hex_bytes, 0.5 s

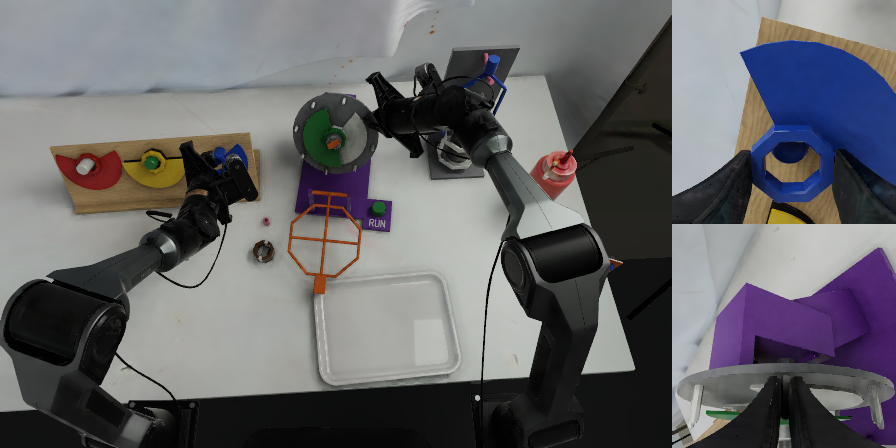R 63 686 527, -53 70 47, 52 71 -47, 5. L -238 743 460, -8 52 85, 29 83 -48, 42. Camera 871, -1 91 42, 100 1 0

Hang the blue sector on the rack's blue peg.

800800800800800800FFF80F8048A1800800800B28
